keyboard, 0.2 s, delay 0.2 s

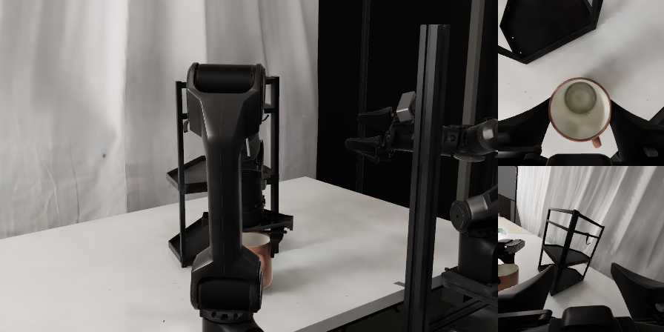R 228 246 1293, -93 -5 37, 36 -35 86, 99. L 0 435 1113, 5 92 39, 99 1 -13, 83. Camera 520, 0 24 97, 100 0 0

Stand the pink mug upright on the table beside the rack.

L> d1 f1 x17
